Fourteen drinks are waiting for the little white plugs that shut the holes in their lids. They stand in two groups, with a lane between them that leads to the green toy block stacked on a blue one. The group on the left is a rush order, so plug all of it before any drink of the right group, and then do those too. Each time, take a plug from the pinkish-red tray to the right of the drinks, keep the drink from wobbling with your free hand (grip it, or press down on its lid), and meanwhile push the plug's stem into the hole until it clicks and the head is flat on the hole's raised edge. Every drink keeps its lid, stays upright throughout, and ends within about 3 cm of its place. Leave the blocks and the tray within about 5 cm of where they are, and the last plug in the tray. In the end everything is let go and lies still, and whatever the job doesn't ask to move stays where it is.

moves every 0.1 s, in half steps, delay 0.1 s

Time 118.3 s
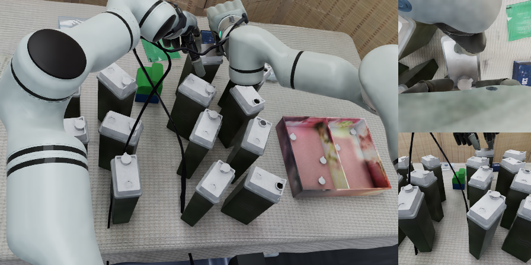C556 R555657410501600500485500599030e588579328 L542655394565571473502533594093e482582314

R500484500 L498506496
R514466493502500500500 L498506496
R527448490504498498500 L498506496
R571448479505496492500 L498498498
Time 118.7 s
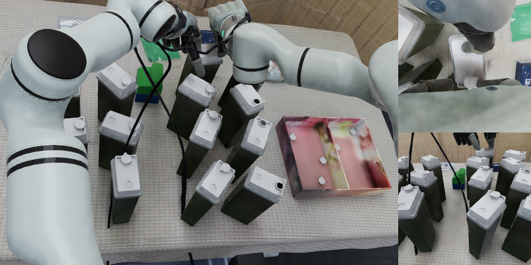C556 R556654408501600498484502599031e592575328 L542655394565572473502533594093e482581314

R604460463505494490500 L500492500
R627478453507492485500 L503474492500502502500
R631486451507490485500 L507456483
R629504449505488486500 L519450451502512500500
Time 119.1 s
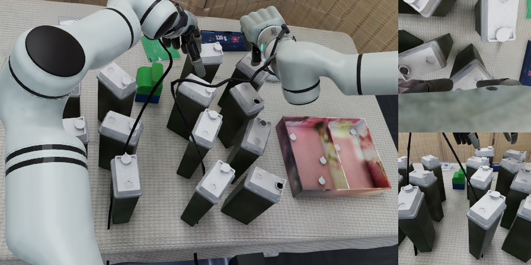C556 R576649399507600501479500598031e608565327 L542652393564572472502535594093e481579314

R629514451507490485500 L530456418502520500500
R625528451507490485500 L537466393504524500500
R621538453505490486500 L536474385504526502500
R617548456505488486500 L538482379504528502500
